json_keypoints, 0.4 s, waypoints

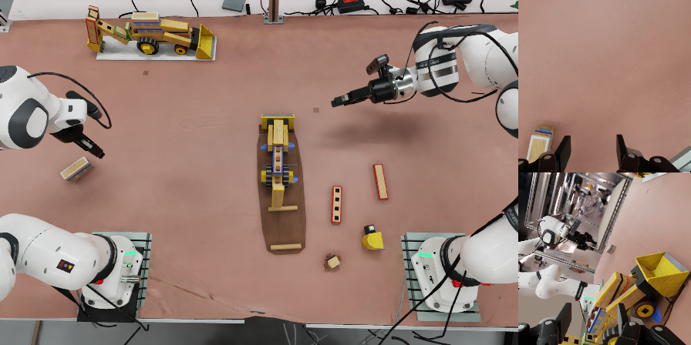R 475 -193 181, -22 97 -12, 35 -4 -94, 53. L 320 572 159, -10 -8 -99, -56 -82 13, 53. Camera -49 27 1057, 31 3 -95, 0 -100 -3
{"right": {"points": [501.6, -309.6, 195.5, 462.1, -192.1, 215.2, 487.9, -194.9, 146.5]}, "left": {"points": [332.4, 581.6, 278.0, 299.8, 541.7, 163.7, 340.4, 601.6, 154.5]}}

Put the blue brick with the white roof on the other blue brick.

{"right": {"points": [501.7, -309.6, 195.6, 462.2, -192.1, 214.9, 487.8, -194.9, 146.8]}, "left": {"points": [305.9, 699.9, 217.3, 278.3, 675.8, 97.4, 332.8, 724.4, 97.3]}}
